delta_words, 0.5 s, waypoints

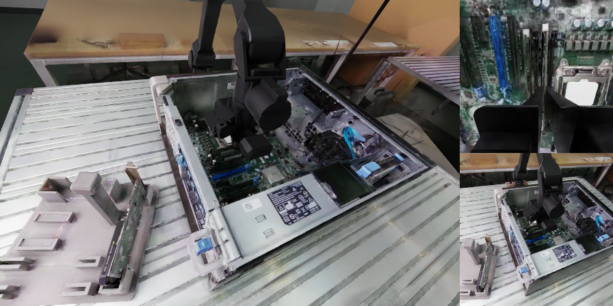R 66 345 323, 1 100 -1, -41 2 91, 1. Camera 398, 11 75 65, 99 -14 0

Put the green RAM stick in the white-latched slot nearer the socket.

R right 0 tipaway 0 open 15
